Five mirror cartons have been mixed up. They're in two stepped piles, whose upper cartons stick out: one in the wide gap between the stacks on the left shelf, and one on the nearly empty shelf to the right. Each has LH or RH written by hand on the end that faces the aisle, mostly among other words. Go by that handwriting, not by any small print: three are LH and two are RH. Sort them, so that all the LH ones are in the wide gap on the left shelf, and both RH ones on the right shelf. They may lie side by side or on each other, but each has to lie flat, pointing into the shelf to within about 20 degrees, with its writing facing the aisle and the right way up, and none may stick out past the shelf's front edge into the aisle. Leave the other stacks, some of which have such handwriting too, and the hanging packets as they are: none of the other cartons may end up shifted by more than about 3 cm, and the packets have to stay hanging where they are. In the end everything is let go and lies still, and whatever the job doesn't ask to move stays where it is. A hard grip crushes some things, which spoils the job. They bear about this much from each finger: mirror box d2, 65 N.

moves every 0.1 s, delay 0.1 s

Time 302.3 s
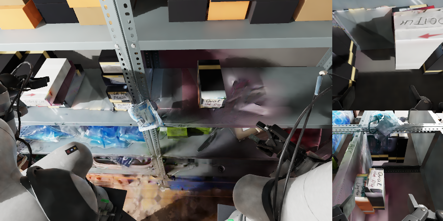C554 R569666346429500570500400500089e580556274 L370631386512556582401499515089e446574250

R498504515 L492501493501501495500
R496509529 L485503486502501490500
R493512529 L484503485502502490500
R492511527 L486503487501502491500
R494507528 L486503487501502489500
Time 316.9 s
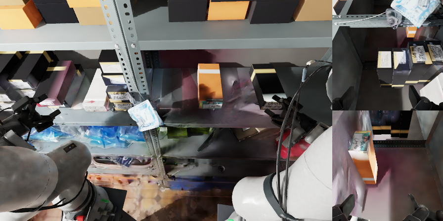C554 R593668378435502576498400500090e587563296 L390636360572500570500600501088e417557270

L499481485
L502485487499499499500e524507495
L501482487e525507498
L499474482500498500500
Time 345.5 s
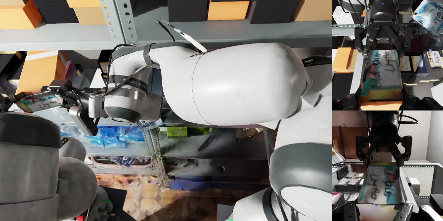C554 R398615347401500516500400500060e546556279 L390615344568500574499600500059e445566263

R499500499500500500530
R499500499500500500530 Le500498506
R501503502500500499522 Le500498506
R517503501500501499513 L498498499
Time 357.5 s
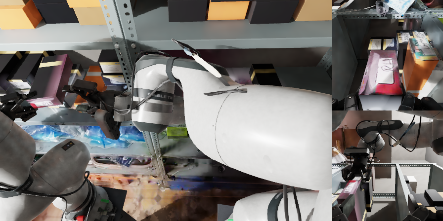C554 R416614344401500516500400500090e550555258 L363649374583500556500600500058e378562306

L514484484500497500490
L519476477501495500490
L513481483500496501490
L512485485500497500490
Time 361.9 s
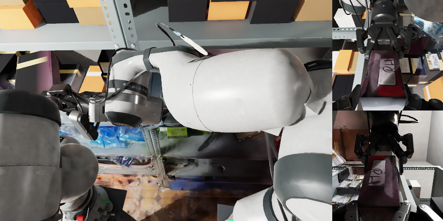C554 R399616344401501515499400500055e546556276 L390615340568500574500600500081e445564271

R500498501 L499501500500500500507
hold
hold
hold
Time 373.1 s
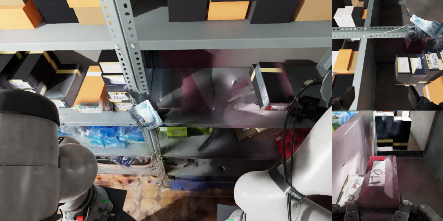C554 R618677385417499556501400500063e608587316 L390616340568500574500600500088e444564271

R501503501500500499527
R499502486500500499518
R498502470500500500509
R498500470
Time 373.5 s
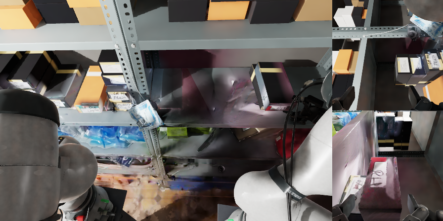C554 R618678380417500556500400500090e608586315 L390616340568500574500600500088e444564271

R499498472
R496498473
R496498469
R499498474
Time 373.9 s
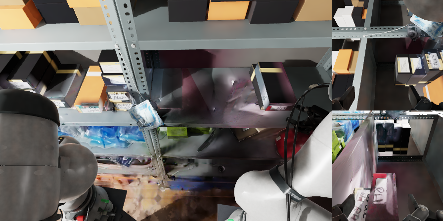C554 R617678368418500557501400500090e609584312 L390616340568500574500600500088e444564271

R499497481
R498497486
R498496487
R499497488
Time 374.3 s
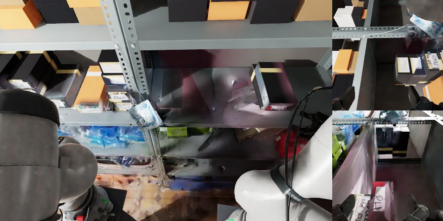C554 R617677362417500556500400500090e609582309 L390616340568500574500600500088e444564271

R499498491
R499498492
R499498492
R499497491
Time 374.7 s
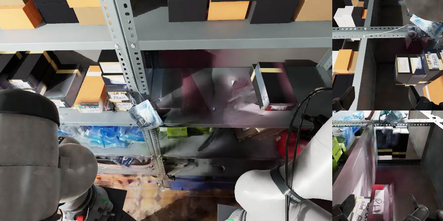C554 R617676359417500556500400500090e609581308 L390616340568500574500600500088e444564271

R499498492
R499499496
hold
hold
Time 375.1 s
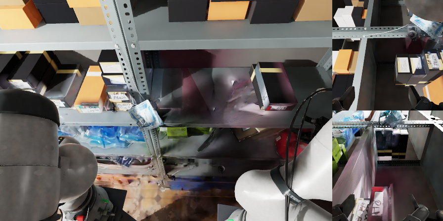C554 R617676357418500557501400500090e609580307 L390616340568500574500600500088e444564271

hold
hold
hold
hold
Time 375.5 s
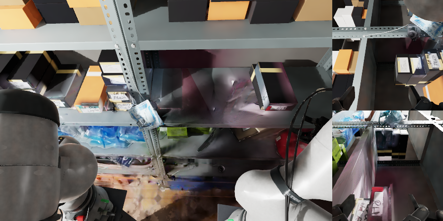C554 R617676357417500556500400500090e609580307 L390616340568500574500600500088e444564271

hold
hold
hold
hold
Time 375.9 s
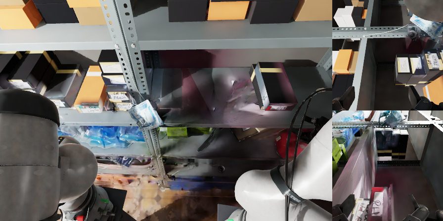C554 R617676357417500556500400500090e609580307 L390616340568500574500600500088e444564271

hold
hold
hold
hold
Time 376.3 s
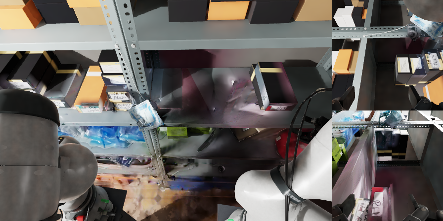C554 R617676357417500556500400500090e609580307 L390616340568500574500600500088e444564271

done
